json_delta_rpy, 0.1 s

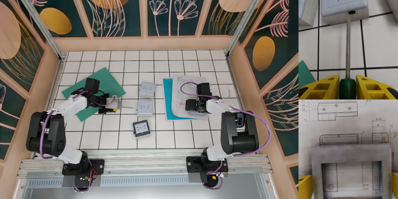R 310 -300 19, 37 -5 -93, -12 -99 0, 86. L 297 155 73, 18 -60 -78, -96 7 -28, 18. Camera -142 -20 933, 49 -1 -87, -2 -100 0

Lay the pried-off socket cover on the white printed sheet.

{"right": {"position": {"x": 0.0, "y": -0.9, "z": 1.0}, "rotation": {"roll": -0.3, "pitch": 0.0, "yaw": 0.0}, "grip": 1.00}, "left": {"grip": 0.00}}
